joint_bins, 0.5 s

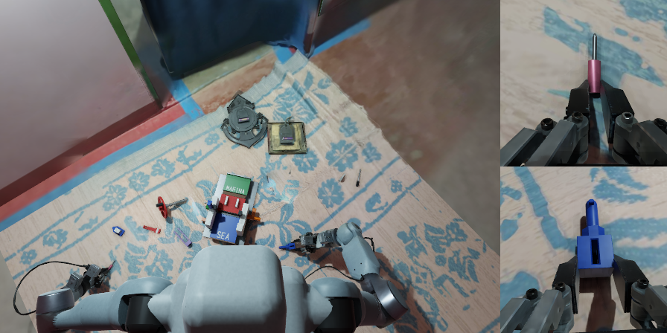R joints -66 51 2 61 -10 32 -59, 220 -217 14, -7 70 -71, 99 10 0, 28. L joints 73 -28 37 -32 -69 -37 36, 116 629 12, 45 -24 -86, -48 -88 -1, 10. Camera 48 -24 1555, 35 0 -94, 0 -100 0

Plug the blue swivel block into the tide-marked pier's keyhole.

117 119 132 152 133 115 131 0 130 132 128 122 128 129 125 0
